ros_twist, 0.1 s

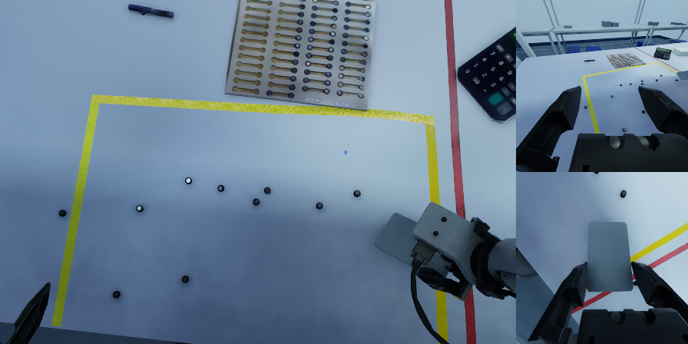R 209 -236 71, 17 25 -95, 84 -54 0, 62. L 160 280 193, 90 -36 -25, -36 -93 3, 80. Camera 159 2 691, 25 1 -97, 3 -100 -1

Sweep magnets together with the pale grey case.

right_twist: {linear: {x: -0.035, y: -0.249, z: 0.027}, angular: {x: -0.29, y: 0.18, z: 0.25}}
right_gripper: {position: 0.021}
left_twist: {linear: {x: 0.000, y: 0.000, z: 0.000}, angular: {x: 0.00, y: 0.00, z: 0.00}}
left_gripper: {position: 0.080}
